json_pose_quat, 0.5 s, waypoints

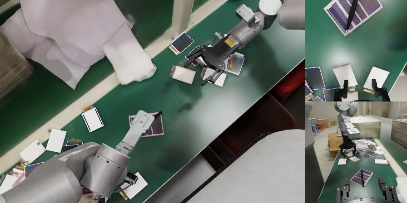R 304 -242 138, 0 100 -9, 100 0 0, 60. L 241 74 47, 4 -6 -100, -93 -38 -2, 50. Camera 138 54 844, 24 -20 -95, -65 -76 0
{"right": {"position": [0.304, -0.242, 0.138], "rotation": [0.478, -0.522, -0.522, -0.476], "gripper": 0.060}, "left": {"position": [0.241, 0.074, 0.047], "rotation": [0.013, 0.829, -0.558, 0.035], "gripper": 0.050}}

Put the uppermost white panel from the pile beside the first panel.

{"right": {"rotation": [0.477, -0.523, -0.522, -0.476]}, "left": {"position": [0.268, 0.098, 0.049], "rotation": [0.000, 0.865, -0.502, 0.000], "gripper": 0.053}}
